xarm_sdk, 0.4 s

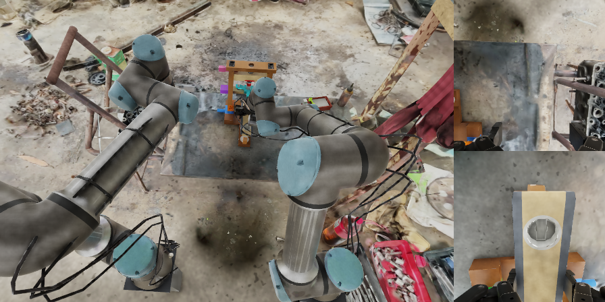R 637 -23 110, 35 13 -93, 0 99 14, 57. L 488 270 303, 20 0 -98, -3 100 -1, 82. Camera -135 47 1015, 54 1 -84, 6 -100 2
right.set_servo_cartesian([637.3, -23.0, 110.2, 171.4, 20.0, 176.8])
right.set_gripper_position(549)
left.set_servo_cartesian([488.0, 269.8, 303.3, -179.6, 11.7, -178.2])
left.set_gripper_position(799)

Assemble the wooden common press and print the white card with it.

right.set_servo_cartesian([637.4, -22.5, 107.8, 176.4, 20.5, 177.5])
right.set_gripper_position(155)
left.set_servo_cartesian([487.9, 269.8, 303.2, -179.6, 11.6, -178.2])
